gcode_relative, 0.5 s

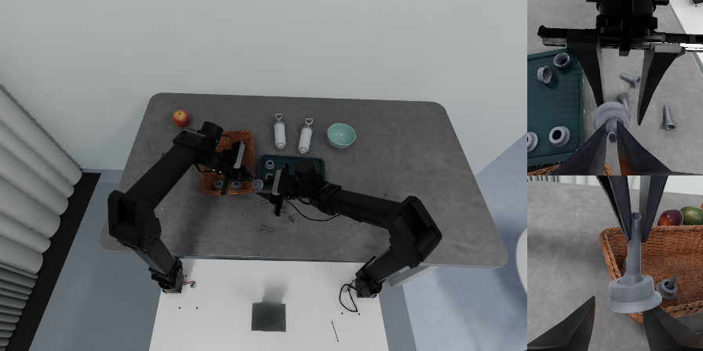R 272 33 153, 25 87 -43, 97 -20 15, 34. L 281 70 203, -3 -76 -65, -98 15 -13, 6. Camera -185 22 953, 54 0 -84, 2 -100 1

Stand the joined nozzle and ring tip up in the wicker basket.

T1 G91 G1 X26.6 Y-81.6 Z-12.6 A-17.4 B4.0 C-7.9 S33.7
T2 G91 G1 X119.1 Y36.5 Z-43.2 A18.1 B7.6 C36.8 S0.0
